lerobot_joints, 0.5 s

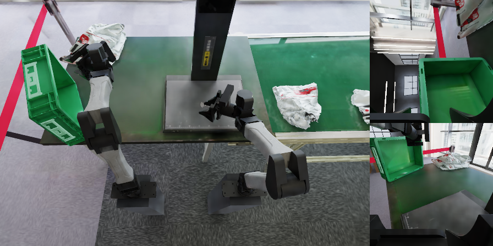R joints 9 75 41 14 -52 -16, 325 -71 170, 45 86 -22, 89 -47 -1, 53. L joints 13 109 93 -1 -42 76, 475 506 290, 54 81 -21, -7 -21 -98, 68. Camera -140 34 914, 47 -2 -88, -2 -100 1
{"right_j1.pos": 9.2, "right_j2.pos": 74.7, "right_j3.pos": 40.6, "right_j4.pos": 13.5, "right_j5.pos": -51.6, "right_j6.pos": -15.6, "right_grip.pos": 72, "left_j1.pos": 12.6, "left_j2.pos": 109.4, "left_j3.pos": 93.4, "left_j4.pos": -0.7, "left_j5.pos": -42.5, "left_j6.pos": 75.7, "left_grip.pos": 92}

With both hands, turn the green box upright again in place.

{"right_j1.pos": 9.2, "right_j2.pos": 74.7, "right_j3.pos": 40.6, "right_j4.pos": 13.5, "right_j5.pos": -51.6, "right_j6.pos": -15.6, "right_grip.pos": 74, "left_j1.pos": 12.7, "left_j2.pos": 106.4, "left_j3.pos": 79.1, "left_j4.pos": 24.0, "left_j5.pos": -47.6, "left_j6.pos": 87.8, "left_grip.pos": 88}
